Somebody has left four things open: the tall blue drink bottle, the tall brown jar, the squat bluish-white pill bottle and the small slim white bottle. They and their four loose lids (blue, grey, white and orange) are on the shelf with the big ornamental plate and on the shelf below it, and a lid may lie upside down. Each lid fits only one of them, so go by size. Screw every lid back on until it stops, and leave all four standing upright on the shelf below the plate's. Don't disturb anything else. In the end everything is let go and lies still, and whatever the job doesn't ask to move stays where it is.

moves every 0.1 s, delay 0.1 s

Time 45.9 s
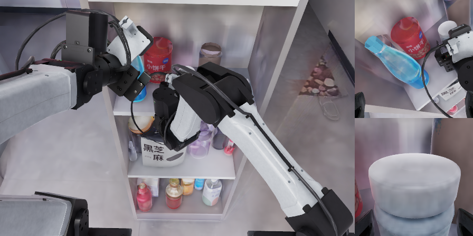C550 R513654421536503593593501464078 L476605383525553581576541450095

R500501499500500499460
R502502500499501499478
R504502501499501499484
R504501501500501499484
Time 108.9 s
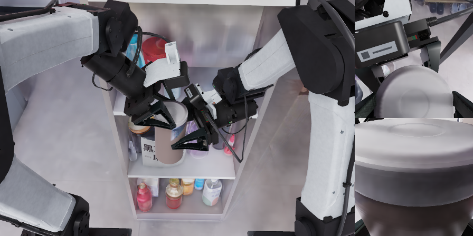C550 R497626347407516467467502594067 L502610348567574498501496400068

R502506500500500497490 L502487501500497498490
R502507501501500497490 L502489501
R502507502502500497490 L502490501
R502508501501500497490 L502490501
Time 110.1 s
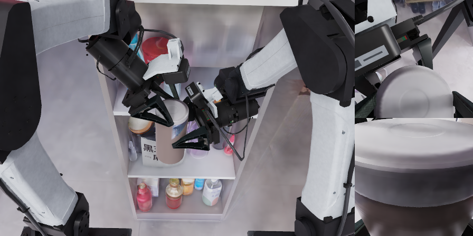C550 R498626347407515468468506595067 L503610348566572480478493403068

R499505501503499499490 L500508499504510498490
R499503501 L500507499503508499490
R499502500 L500506499501506499490
R499502500 L500506499501506499490
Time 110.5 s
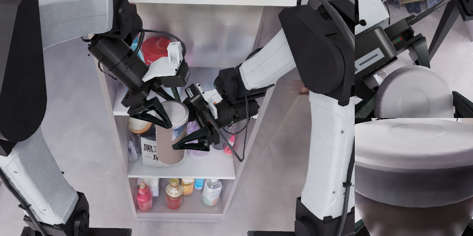C550 R498626347407517468468503595067 L503611348566572479474496404068

R500502499 L500506499501505499490
L500505499501504499490
L500503499500503499490
L500503499
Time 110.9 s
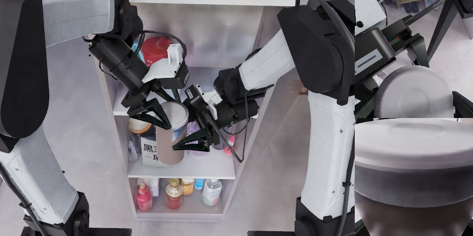C550 R498627347407517468468503595067 L503611348565572477471496404068

L500502500
R499498500
R499498500
R499498500
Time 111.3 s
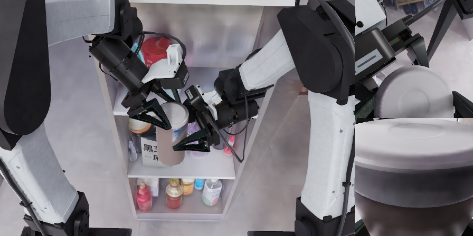C550 R498627347407518468468504595067 L503612348566571476471495405068

hold
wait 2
L500500500499500500517
L501499501497500500517
R500498500 L501499502498499500513
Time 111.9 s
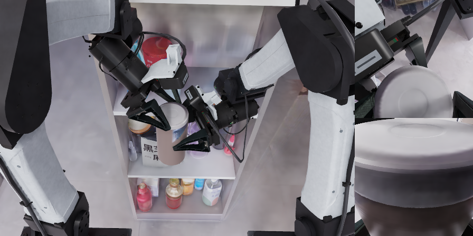C550 R498629347408522468467500594067 L502612347565571474468494405083

R498492500496501503490 L503499505
R498491500494501504490 L496489506499496500500
R498491500494502504490 L490478509499496500500
R498491500495502504490 L486468515501490499500
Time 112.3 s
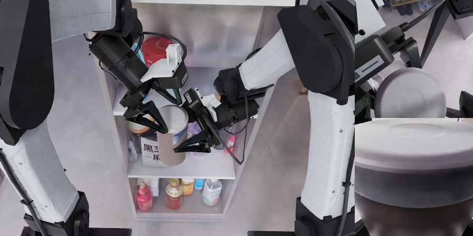C550 R498629348408522468467499594067 L501608346565571471467492406084

R499493498495501503490 L484464521504485499500
R500495496495500501490 L489465520506476498500
R501497497 L495463519508468496500
R506493508501505501490 L501467514507461494491
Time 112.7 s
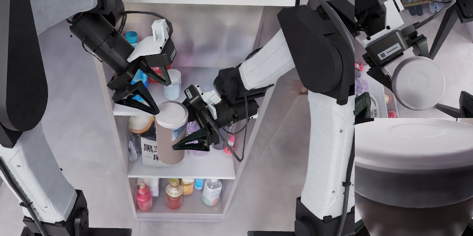C550 R498627347407518468468504595067 L497598355569572491482506402084

R512488517502509500490 L503477506500457492491
R519481525499515499490 L506490500495456490487
R525477532497519499490 L507498498493455488491
R528477536492523499490 L507507495493455485487
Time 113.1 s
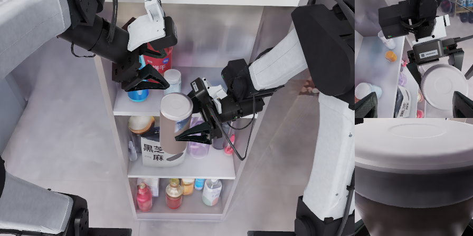C550 R502622356403517481480492598067 L499590359573562530518525405067

R529479538488525498490 L505513496494454482491
R530482542484529498490 L503517498495454478491
R531486547483533498490 L500519501497454476495
R532491555482539499490 L495518505498456477500
